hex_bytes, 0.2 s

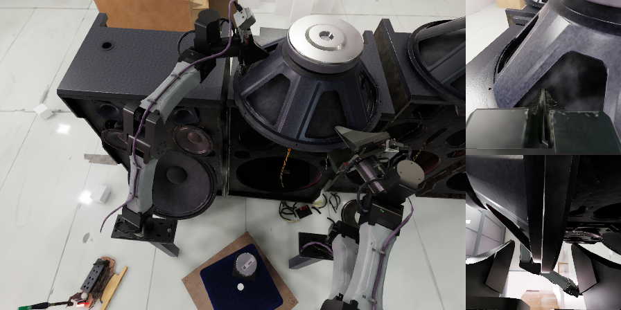R 292 582 373, -37 0 93, 0 100 -1, 86. L 112 533 653, 98 2 18, 18 -3 -98, 0. Camera 1451, 2 88 48, 100 -2 0

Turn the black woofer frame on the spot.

800800800800800800000800800800800800800FFF
